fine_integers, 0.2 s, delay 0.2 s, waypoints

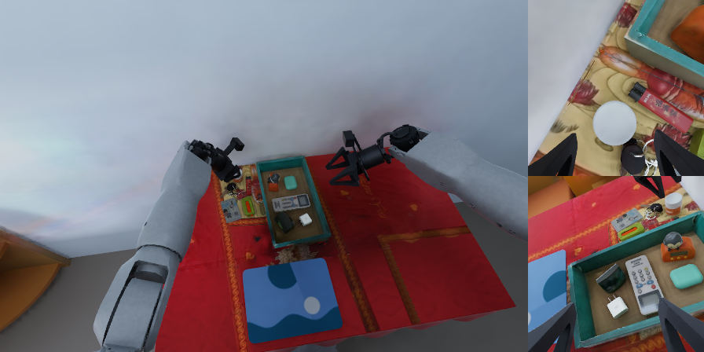R 565 -195 214, -2 85 -53, 94 -16 -29, 65. L 715 101 76, 26 -44 -86, -86 -50 0, 61. Base. Head -8 56. Camera 171 53 856, 54 -7 -84, -13 -99 -1
56459,-19504,21378,-18025,-12880,-6929,6481,71548,10105,7584,24298,-13967,6625,6077,0,0,0,-1432,9765

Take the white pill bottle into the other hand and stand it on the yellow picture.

56474,-19517,21376,-18084,-12883,-6841,6558,69067,14992,13311,24373,-13952,6732,6106,0,0,1,-1432,9765
